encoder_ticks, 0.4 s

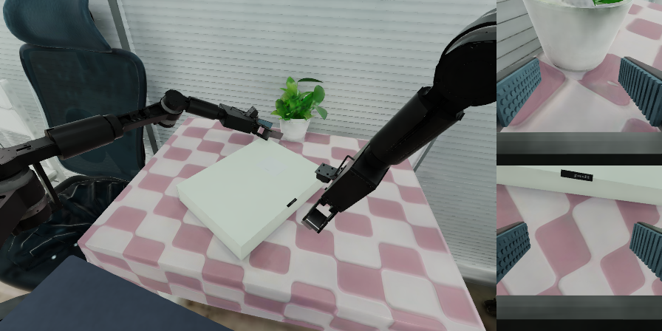R joints 25 78 -78 104 81 -3, 460 -3 85, 26 25 -93, 92 -34 17, 84. L joints 7 52 -54 37 -39 -119, 795 187 43, 57 -69 -45, -74 -66 7, 72. Torso joints 0. Base. Head 22 40. Camera 104 19 476, 71 28 -64, 36 -93 1
2329,2932,1157,3233,2964,2011,84,2123,2636,1438,2471,1606,689,72,0,0,0,2048,2293,2503

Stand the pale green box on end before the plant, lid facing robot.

2329,2936,1161,3233,2967,2015,84,2075,2646,1497,2490,1490,724,84,0,0,0,2048,2292,2503
